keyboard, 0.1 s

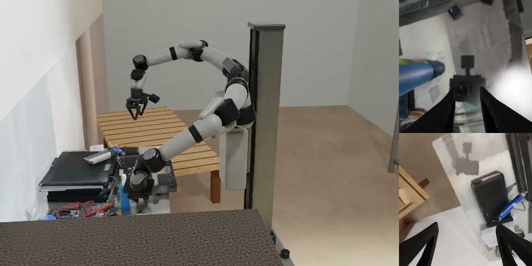R -294 678 2098, 0 100 0, -27 0 -96, 67. L -210 810 1499, 4 90 43, 99 2 -12, 29. Base. Camera 855, 0 34 94, 100 0 0

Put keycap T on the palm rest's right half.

L> a2 f3 s1
